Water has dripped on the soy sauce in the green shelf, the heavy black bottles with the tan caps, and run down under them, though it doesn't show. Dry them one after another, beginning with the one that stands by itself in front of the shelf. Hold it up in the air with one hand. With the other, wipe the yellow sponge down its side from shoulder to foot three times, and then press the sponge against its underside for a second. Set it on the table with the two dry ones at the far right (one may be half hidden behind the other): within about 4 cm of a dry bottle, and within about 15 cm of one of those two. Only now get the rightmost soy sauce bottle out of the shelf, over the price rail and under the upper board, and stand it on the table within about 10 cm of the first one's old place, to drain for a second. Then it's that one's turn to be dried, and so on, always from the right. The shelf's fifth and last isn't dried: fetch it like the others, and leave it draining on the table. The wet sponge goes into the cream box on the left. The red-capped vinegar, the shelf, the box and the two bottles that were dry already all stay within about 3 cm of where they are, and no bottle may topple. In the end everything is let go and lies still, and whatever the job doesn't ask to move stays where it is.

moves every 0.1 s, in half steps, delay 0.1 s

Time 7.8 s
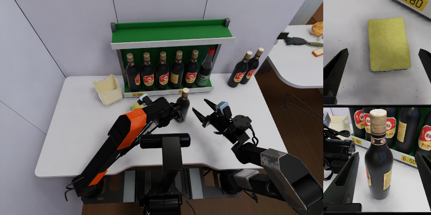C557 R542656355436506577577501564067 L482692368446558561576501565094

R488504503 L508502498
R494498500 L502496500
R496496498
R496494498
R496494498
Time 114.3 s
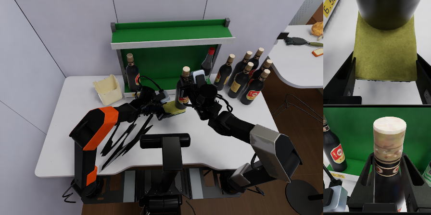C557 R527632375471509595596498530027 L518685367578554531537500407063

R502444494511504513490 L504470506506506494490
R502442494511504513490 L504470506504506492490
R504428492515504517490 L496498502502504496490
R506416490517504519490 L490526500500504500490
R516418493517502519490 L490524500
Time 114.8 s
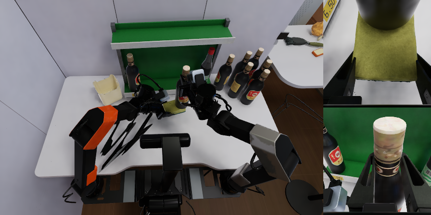C557 R527630375474509596596498526027 L518685367580553529533501406063

R524416495517500519490 L492514502
R540418500517500519490 L496504502
R558418505519504519490
R574418510519504517490
R582424512519504517490
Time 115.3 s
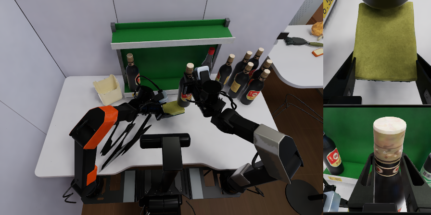C557 R533628377472509596596500528027 L517687367580553528533500406063

R593424515519504515490
R599424517519504515490
R572422505521506513490
R540422494521506513490
R513426487521502511490
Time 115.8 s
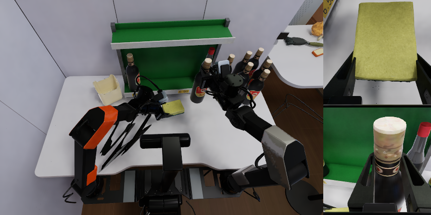C557 R549628383475510596597502525027 L517687367580553528533500406063

R503426484521498511490
R505426486521500511490
R505426486521500511490
R505426486521500511490
R505426486521500511490
R532442496522506509490 L470490491500496500490
R558466507520512507490 L441482481500492500490
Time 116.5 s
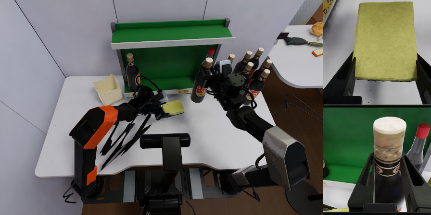C557 R549624382474505596596504526027 L515687367580554528534500406063

R591510524514520503490 L413470476519494511490
R610548537504524498490 L405464477539498522490
R618560544502524498490 L401462485546498532490
R618556544504524496490 L400464491548500540490
R616552548506524496490 L404460503548502544490
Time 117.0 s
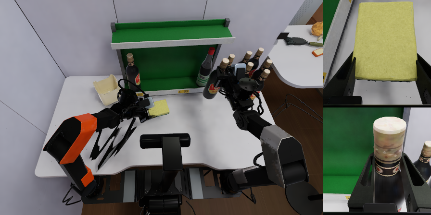C557 R572634390489501599599502511027 L493679363567557547530538412063

R614554554506524498490 L405456513544500548490
R589548560504520498490 L407454523540500552490
R565544565502514498490 L408448530535500554490
R533538556504506500490 L408446532531502558490
R512530545 L410446532527502559490
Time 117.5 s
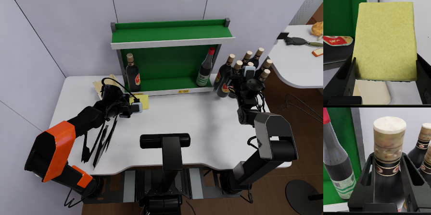C557 R592647402504500600600500496027 L469670369539564566497573432063

R501532526502500500490 L412446534519504561490
R499540512496500500490 L412448536515504563490
R500550504488500499490 L414452544509504563490
R500552504486500499490 L417464550501504564490
R500524502494500500527 L427474563493508566490
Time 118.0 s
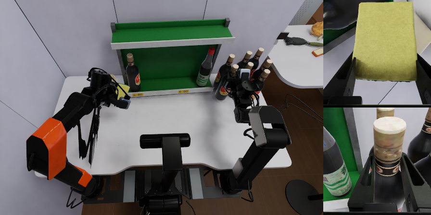C557 R592659405504507600600500496027 L447658378505568573451565443063

R500504500500500500527 L432480571489510564490
R500508498498500500522 L444492579483512561490
R500542500484500501500 L450498580479514559490
R500550500482500501500 L462514576477516555490
R500552502484500501500 L467526570477516551490
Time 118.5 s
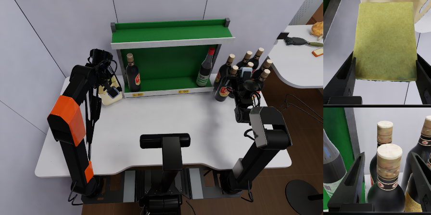C557 R592651405504498600600500496053 L433656396475573564418519446063

R500552502484500499500 L480550549480510531490
R500554502482500499500 L486568533483502517490
R500500500500500500500 L500500500500500500490
L500500500500500500490
R500520502494500500500 L504492498
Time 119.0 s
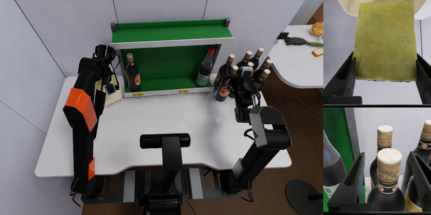C557 R592646405503492600600500497053 L430661402468573560414504449063

R502544504484500501500 L502494498
R502552504482500501500 L504494500
R502552504484500499500
R502550504484500499500
R502552506482500501500
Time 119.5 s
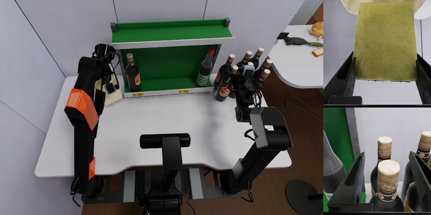C557 R592644405503490599600500497053 L430660402468573560414504449063

R500554506482500501500
R500552504484500501500
R502552504484500501500
R502554504482500499500
R502554506482500499500
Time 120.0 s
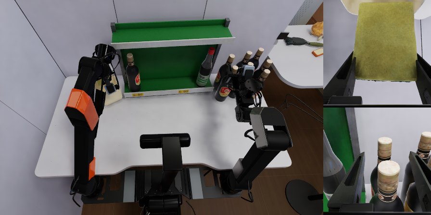C557 R592645405503491600600500497053 L430660401468573560414504449063

R502554506482500501500
R501554486480500501500 L506508500508502506490
R501552486480500501500 L506516494512504509490
R499548472480500501500 L517532483515508515490
R499546446478500501500 L507558482511506515490
R498544422474500501500 L505578488508504510490
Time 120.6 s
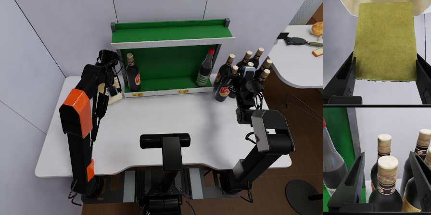C557 R592646399504495600600500496053 L433665402464564568413502452063

R498534412476500501500 L494590496496500502490
R498528410478500501500 L490590506488498495490
R498530428480500501500 L487574513488496493490
R499532444482500501500 L483562513490494494490
R499536470484500501500 L490536508494498496514
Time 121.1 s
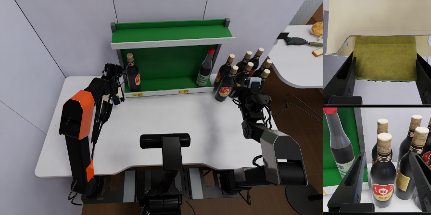C557 R591643382504500600600500496053 L432684403465569563413501451063

R501544488484500501500 L492512504498498498512
R500550498484500501500 L494498502500498500510
R500554500482500501500 L494496500
R500556502482500501500 L494496500
R500554502482500501500 L494498500
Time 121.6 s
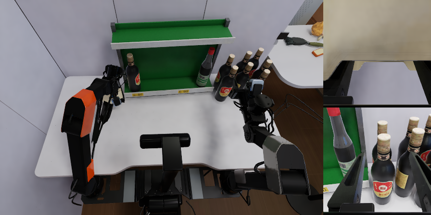C557 R591642380504500600600500496053 L432686403465570562413500451074

R500554502482500501500 L494498500
R500554504482500501500 L494496500
R500554504482500501500 L494496500
R502554502482500501500 L494496500
R502554502482500501500 L494496500
R502554502482500501500 L494498500
R500554502482500501500 L496498500
R500554502482500501500
R500554502482500501500
R502554504482500501500
R502552504482500501500
R502552502482500501500
R500552502482500501500
R500552502482500501500
R500552504482500501500
R502552504482500501500
R502552502482500501500
R502552502482500501500
R500552502482500501500
R500552504482500501500
R502552504482500501500
R502552504482500499500 L502480496502500498500
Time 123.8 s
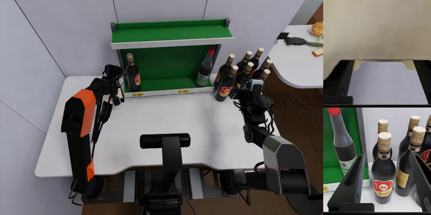C557 R591643380503501600600500497053 L432686403465570562413500450074

R502552502482500501500 L502456492
R500552502482500501500 L504448494517490485500
R500552504482500501500 L506454498531480471500
R502550504484500501500 L508462496538474462500
R502550504484500501500 L508464492540470458500
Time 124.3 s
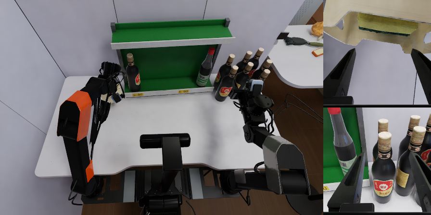C557 R591643380503501600600500497053 L432676402468565569423525441074

R502552502482500501500 L508460492540472456500
R500552502482500501500 L508456492540474454500
R500550502482500501500 L512456491538474450500
R502552504482500501500 L517458487536476450500
R502552504482500499500 L525460485537480448500
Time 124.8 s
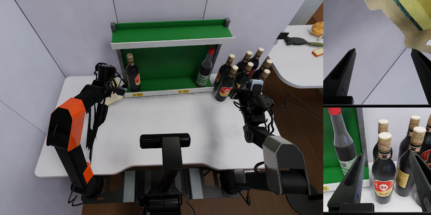C557 R591643380503501600600500497053 L433666400472552581462572441074

R502550504484500499500 L529464483537482446500
R500550502484500501500 L533468480535486446500
R500552502482500501500 L537472478533488444500
R502554502482500501500 L541478476531492441496
R502552504482500501500 L543482476531494439500
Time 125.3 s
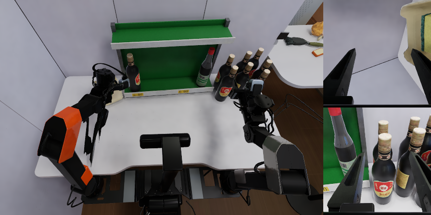C557 R591642380503500600600500497053 L440658396482537591514593466073

R502552504482500501500 L543486474527494439500
R500552502482500501500 L543488474525496439500
R500552502482500501500 L543488474525500437500
R502552504482500501500 L543488474523502437500
R502552504482502501500 L543488474521502437494
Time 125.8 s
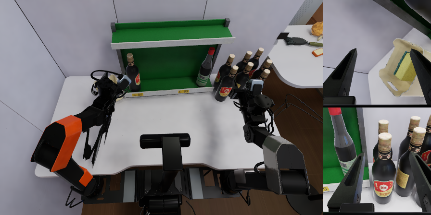C557 R591643380503500600600500497053 L449655391494522597566574488071

R502552502482502501500 L545486476519504435494
R502552502482500501500 L547486480517506437495
R500552504482500501500 L547486482517508437500
R500552504482500501500 L548486492515508437500
R502552504482500501500 L546486502511508436500
